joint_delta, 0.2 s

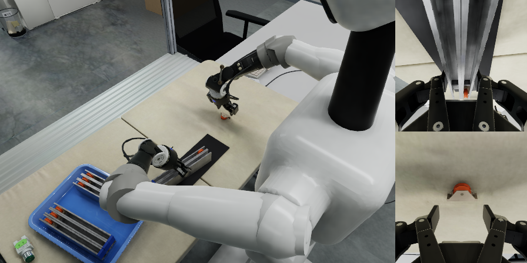R joints -74 -23 116 -55 36 -42 58, 448 -309 45, 0 -40 -92, 100 1 0, 65. L joints -68 20 -106 -67 143 38 18, 388 27 47, -9 -53 -85, 98 -18 0, 43. Camera -22 428 881, 43 -50 -75, -76 -65 0

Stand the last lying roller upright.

R500500500500500500500501 L500500500500500500500457
